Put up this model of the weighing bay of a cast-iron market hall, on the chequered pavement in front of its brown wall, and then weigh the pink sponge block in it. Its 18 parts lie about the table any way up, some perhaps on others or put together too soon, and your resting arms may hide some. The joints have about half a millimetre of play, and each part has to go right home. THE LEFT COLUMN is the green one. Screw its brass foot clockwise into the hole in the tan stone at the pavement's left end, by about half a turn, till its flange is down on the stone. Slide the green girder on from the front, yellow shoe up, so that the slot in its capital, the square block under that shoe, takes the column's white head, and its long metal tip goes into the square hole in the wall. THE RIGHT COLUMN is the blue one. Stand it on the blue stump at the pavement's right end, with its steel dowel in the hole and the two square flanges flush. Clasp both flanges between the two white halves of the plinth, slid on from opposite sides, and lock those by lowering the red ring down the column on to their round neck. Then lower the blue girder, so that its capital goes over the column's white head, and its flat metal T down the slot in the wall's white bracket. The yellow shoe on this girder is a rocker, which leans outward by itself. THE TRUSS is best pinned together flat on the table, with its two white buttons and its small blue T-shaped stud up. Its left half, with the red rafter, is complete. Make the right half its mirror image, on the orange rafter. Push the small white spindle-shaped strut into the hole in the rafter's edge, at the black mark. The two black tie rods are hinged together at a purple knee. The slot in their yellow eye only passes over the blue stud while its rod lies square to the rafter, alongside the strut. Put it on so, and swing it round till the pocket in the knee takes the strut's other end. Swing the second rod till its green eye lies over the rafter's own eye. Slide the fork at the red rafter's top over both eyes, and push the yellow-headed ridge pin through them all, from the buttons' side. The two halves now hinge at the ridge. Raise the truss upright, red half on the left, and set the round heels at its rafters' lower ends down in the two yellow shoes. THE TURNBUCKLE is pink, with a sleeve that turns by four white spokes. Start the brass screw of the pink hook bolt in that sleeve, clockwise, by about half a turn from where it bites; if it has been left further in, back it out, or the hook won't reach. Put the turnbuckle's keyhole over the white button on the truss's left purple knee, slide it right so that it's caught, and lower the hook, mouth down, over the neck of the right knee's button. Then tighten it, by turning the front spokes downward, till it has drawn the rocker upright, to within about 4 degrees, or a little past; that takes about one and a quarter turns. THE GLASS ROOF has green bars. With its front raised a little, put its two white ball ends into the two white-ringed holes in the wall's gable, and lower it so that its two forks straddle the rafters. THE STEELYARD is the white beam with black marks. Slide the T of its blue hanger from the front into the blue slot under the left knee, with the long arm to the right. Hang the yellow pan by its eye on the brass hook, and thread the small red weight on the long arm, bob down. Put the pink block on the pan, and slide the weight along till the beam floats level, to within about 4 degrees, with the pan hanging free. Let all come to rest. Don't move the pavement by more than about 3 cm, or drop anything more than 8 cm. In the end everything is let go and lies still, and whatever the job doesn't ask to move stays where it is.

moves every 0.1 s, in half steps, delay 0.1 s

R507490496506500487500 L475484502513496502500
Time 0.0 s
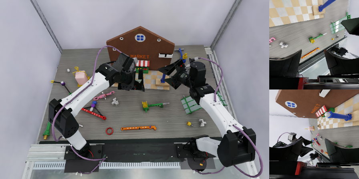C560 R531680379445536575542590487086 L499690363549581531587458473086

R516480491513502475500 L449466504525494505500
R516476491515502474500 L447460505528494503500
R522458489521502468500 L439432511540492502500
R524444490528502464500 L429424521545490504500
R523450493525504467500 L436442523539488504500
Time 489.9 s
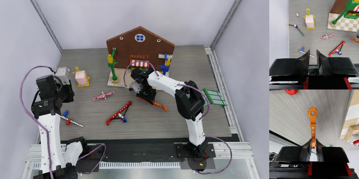C560 R521728360501600497546502589011 L415682355500565576600499500023

R496524514505506503490
R498526507503504503490
R501524502
R503528497
R501528497
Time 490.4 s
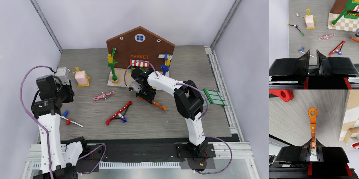C560 R520731362499600499547501588011 L415682355500565576600499500022

R501530497
R501528497
R502522499
R502516499
R503514497
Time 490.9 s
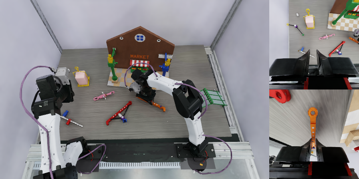C560 R520734362499600499547501588011 L415682355500565576600499500022

R503512497
R505512496
R503510497
R503510497
R503510497
R505510496
R503510497
R503510497
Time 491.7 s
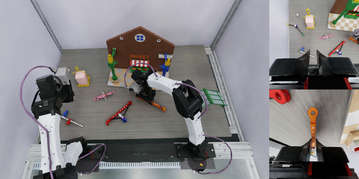C560 R520734362499600499547501588011 L415682355500565576600499500022

R503508497
R503508497
R503508497
R503506497
R503506497
R503506497
R503506497
R503506497
R503506497
R503506497
R503506497
R502504499
hold
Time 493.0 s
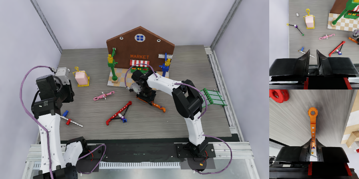C560 R521735362499600499548502588011 L415682355500565576600499500022

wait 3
R500504500
R500510500
R500514500
R502516499
R501518502498502501490
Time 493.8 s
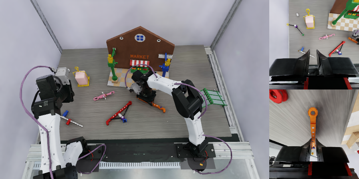C560 R521736362499600499548501588011 L415682355500565576600499500022

R501518502
R501514502
R497508499
R497504499
R497502499
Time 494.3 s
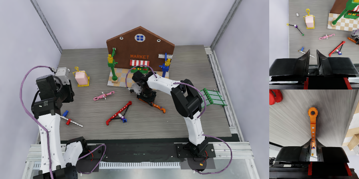C560 R521739362499600499549502587011 L415682355500565576600499500022

R497502497
R497502497
R497502499
R497502499
R497502499
R497502499
hold
R497502499
R497502499
R499500498500500500514
R500500500500500500510
R500500500500500500509
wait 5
R502472499500500500530
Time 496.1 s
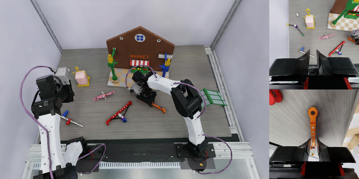C560 R521739362499600499549502587021 L415682355500565576600499500022

R502442499500500500530
R509420495501502510522
R513400494507504523500
R523404486510506537500
R529412480512508544500
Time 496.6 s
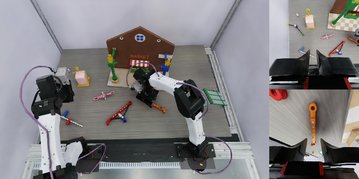C560 R523732361495600499551504586051 L415682355500565576600499500022

R527432479514506550500
R518446484515504552500
R511452488518502555500
R506450494520502557500
R506450494525500557500
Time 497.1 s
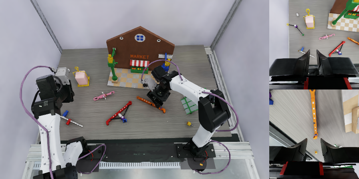C560 R532723355470595505557514581051 L415682355500565576600499500022

R507452496529498558500
R508458493535496556500
R509460495539494555500
R507466496542492552500
R508468499546490550500
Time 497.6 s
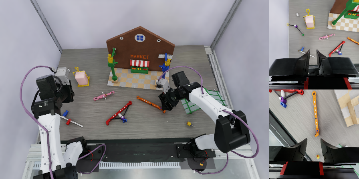C560 R538720350444581518558522579051 L415682355500565576600499500022

R508472499551488547500
R510476499554488544500
R510476499557486540500
R510478499558486538500
R512480498560486537500
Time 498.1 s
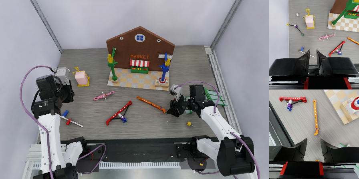C560 R544721347428560535555518581051 L415682355500565576600499500022

R511482496562486537500
R501492502556484530500
R488496508550484524500
R481496512543482516500
R484484516537486511500
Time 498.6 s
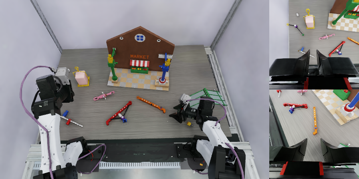C560 R547726345419537546553509585051 L415682355500565576600499500022

R488482521530490507500
R488484521523494505500
R487490517518494503500
R485496511513494502500
R485496511513494502500
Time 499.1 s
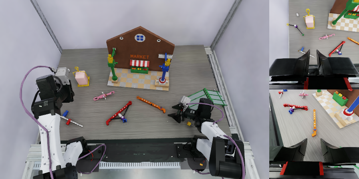C560 R546728347417530547551504586051 L415682355500565576600499500022

R485500511511496501500
R489498510511498501500
R491492511510498499500
R495490512512500498500
R497490509510500497500
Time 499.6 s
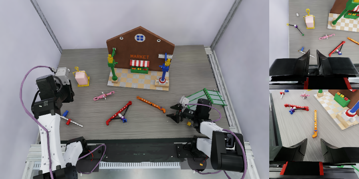C560 R544729347416528546549503587051 L415682355500565576600499500022

R497492509508500498500
R498494507508500498500
R498494507508498498500
R497494505508498498500
R497494505506498498500
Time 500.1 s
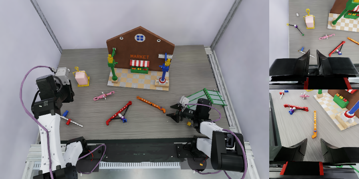C560 R544729348416528547549502587051 L415682355500565576600499500022

R497494505508498498500
R497494505508498498500
R497494505508498498500
R497494505508498498500
R497494505508498498500
R497494505506500498500
R497494505
R499496504
R501496504
R501496502
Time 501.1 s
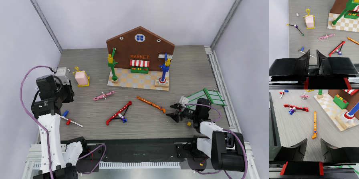C560 R544728348416527547549501587051 L415682355500565576600499500022

hold
R494508506
R488520508
R484530509
R485526513
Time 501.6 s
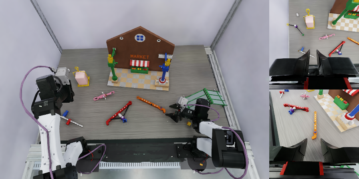C560 R542730348415528545548501588051 L415682355500565576600499500022

R492508520508504499500
R493496525515504500500
R495496523513504500500
R496500514507504502500
R496502514506502500500
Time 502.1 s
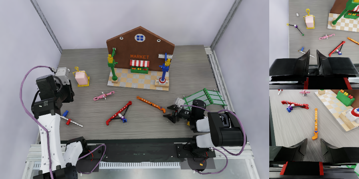C560 R540735349415528545548502588051 L415682355500565576600499500022

R496500514506502500500
R494506513
R494508513
R495502512
R499498511
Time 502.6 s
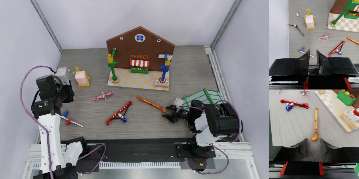C560 R539737350415527545547500588051 L415682355500565576600499500022

R502500508
R502500506
R501500504
hold
hold
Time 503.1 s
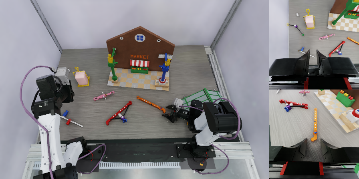C560 R539737351415527546547499588051 L415682355500565576600499500022

hold
hold
hold
hold
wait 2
R500500500500500500460
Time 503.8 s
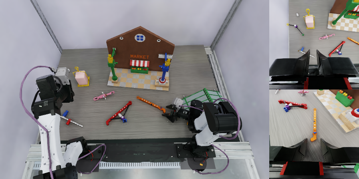C560 R539737351416527547548499587051 L415682355500565576600499500022

R499500498500500500460
R499500498500500500460
R499500498500500500478
R499500498500500500478
R500500500500500500478
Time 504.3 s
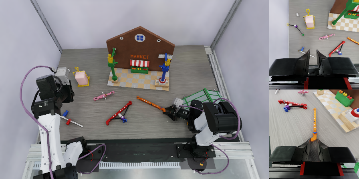C560 R539737351416527547549499587023 L415682355500565576600499500022

L483506518497484499510
L466512538495468497510
L451516556494454496507
L440512568495446497500
L435502571499440498500
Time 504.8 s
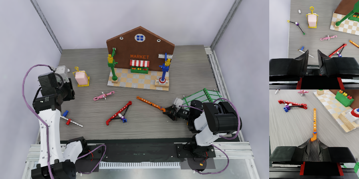C560 R539737351416527547549499587023 L412686358494570571599498511032

L433490572504438501500
L433482572508438504500
L430488571508436504500
L430500571506436504500
L430508569506436504500
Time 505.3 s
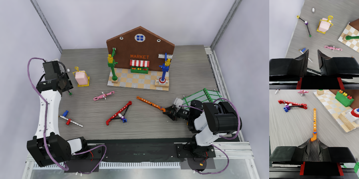C560 R539737351416527547549499587023 L401690371473575561591499542032

L430512569509436508500
L428514571511436509500
L445502551513450508500
L447506551514452512500
L445510551515452514500
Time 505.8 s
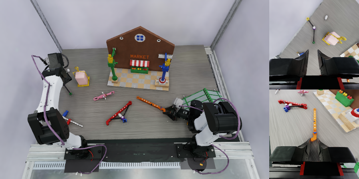C560 R539737351416527547549499587023 L391698382454575547573502569032

L450506548515458514500
L448520553513456515500
L445522551514454518500
L449512550516458518500
L448520553516456518500
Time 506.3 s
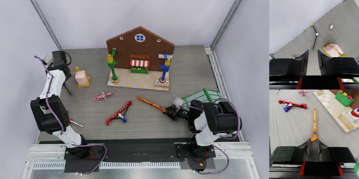C560 R539737351416527547549499587023 L384705390441572537556503583032

L445522551517454520500
L448514546517458520500
L445524545515458520500
L446524541512458519500
L448516540512460519500
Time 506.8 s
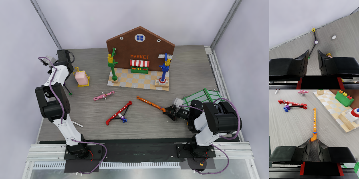C560 R539737351416527547549499587023 L377714399430566526537503593032

L450520529510468518500
L458518512507476515500
L461514504504480513500
L464504505506484513500
L461504504506486511500
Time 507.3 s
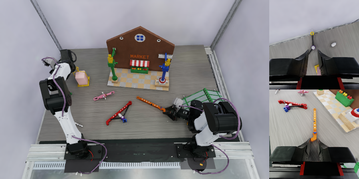C560 R539737351416527547549499587023 L373721404425563520526501596032

L462502500506488511500
L463502497503488510500
L465506496501490510500
L468512493499490509500
L468512493499492509500
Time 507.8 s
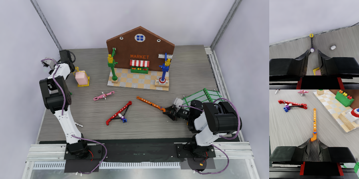C560 R539737351416527547549499587023 L370723406424561520524498597032

L472510490499492509500
L474504490497492509500
L479504486496492508500
L480506483494494508500
L480504483494494508500
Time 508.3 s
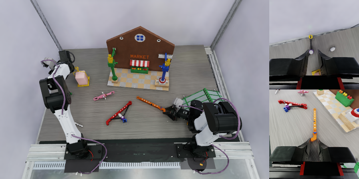C560 R539737351416527547549499587023 L369724407423561521523496597032

L480504483494494508500
L481506481492494507500
L481506479492494507500
L483506478492494507500
L483506478492494507500
L483506478492494507500
L483506478492494507500
L483506478492494507500
L483506480492494507500
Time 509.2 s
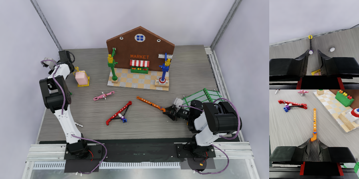C560 R539737351416527547549499587023 L368724407423560520523496597032

L487504485494496506500
L493504492495496504500
L496504495
L499504496
hold
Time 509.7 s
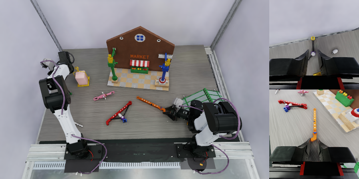C560 R539737351416527547549499587023 L366725405421559517521499598032

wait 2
L491508499496500499500
L485520499495500497500
L479526499494500496500
L476526504494500496500
L484512509
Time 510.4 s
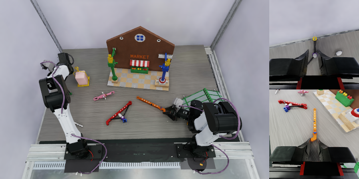C560 R539737351416527547549499587023 L364729403421560514519503598032

L490506516
L495502518505504496500
L496498520506504498500
L494502521506504498500
L492506521506504498500
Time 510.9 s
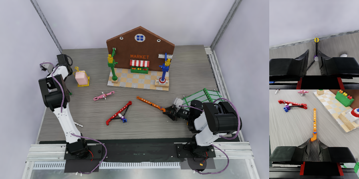C560 R539737351416527547549499587023 L362732403421560511518506598032

L492506521508504498500
L490506522508504498500
L494502521508504498500
L498500520507504496500
L500498519507504496500
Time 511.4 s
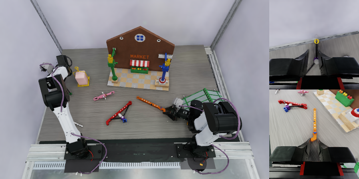C560 R539737351416527547549499587023 L360734403420560511518506598032

L502496518507504496500
L502496518507504496500
L502496518507504496500
L502496518507504496500
L502496518507504496500
L502496518505504496500
L500494515506504498500
L501496510
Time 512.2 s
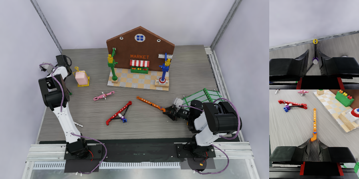C560 R539737351416527547549499587023 L360734405422561513519504598032

L501498504
hold
hold
hold
hold
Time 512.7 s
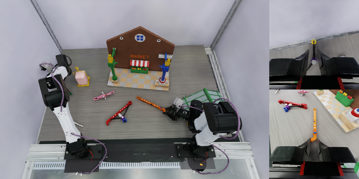C560 R539737351416527547549499587023 L360734406422560515520502598032

hold
hold
hold
L501500496
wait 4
L500496500
L500496500
L501496502
L501496502
L501494502
L501494502
L501494502
L501494502
L501494502
L501494502
L501494502
L501494502505500503500
L501492504508498506500
L501492502508498504500
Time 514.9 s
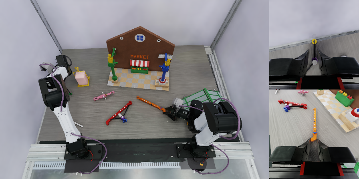C560 R539737351416527547549499587023 L360735405422561515521503598032

L500486506508498504500
L499480509508498504500
L498482507506498504500
L500482506506500504500
L500482506506500504500
L500482506506498504500
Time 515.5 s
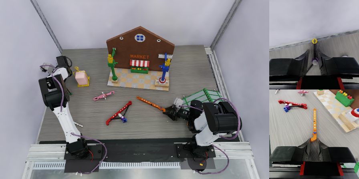C560 R539737351416527547549499587023 L361736405422560515521502598032

L499482504506498504500
L499484504
L499484504
L501484504
L501484502
L501484502
L501484502
L501484502
L501484502
L501484504
L499482504
L501482504
L501482504
L501482504
L501482504
L501482504
L499484503
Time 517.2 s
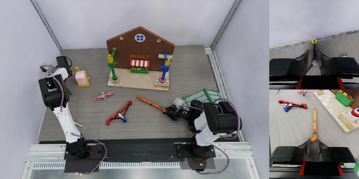C560 R539737351416527547549499587023 L360735405422560516520501598032

L498490501
L497496499
hold
hold
L499502498498498501468
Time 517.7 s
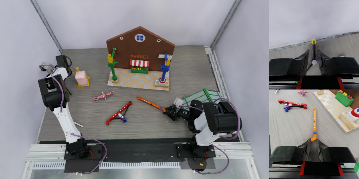C560 R539737351416527547549499587023 L360733406421559516520500598032

L499502498498498501468
L499502498498498501480
hold
hold
hold
hold
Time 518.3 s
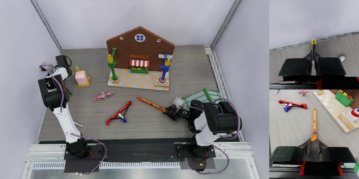C560 R539737351416527547549499587023 L360733405421559516520500598004

hold
hold
hold
L499502504
L499502504
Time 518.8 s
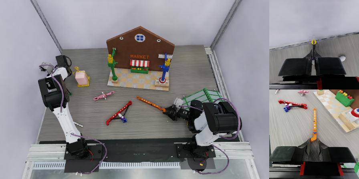C560 R539737351416527547549499587023 L360733405421559515519501598004

L501504502
L501506502
L500506500
L500506500
L502468499
L502430499
L508394498500504500496
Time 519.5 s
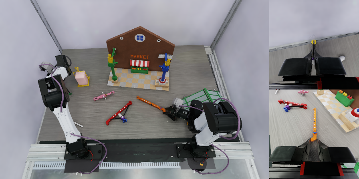C560 R539737351416527547549499587023 L360732405421559515519501598004

L513366494
L546368481503516501496
L577384471500524500496
L599424462496532499496
L604462458491534497496
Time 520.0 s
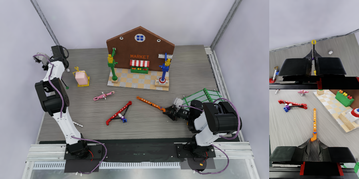C560 R539737351416527547549499587023 L366709405421557522524497597004

L591494462488534495496
L586512466488534495496
L588520467490534495496
L590516473494534496496
L593508481501536496496
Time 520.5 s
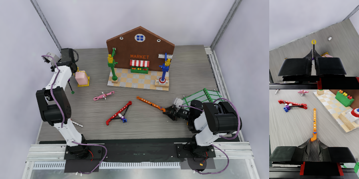C560 R539737351416527547549499587023 L383705397425558532541502591004

L593506483503536495496
L589508484503536495496
L591510483501536496496
L593514483501536496496
L591516481499534496496
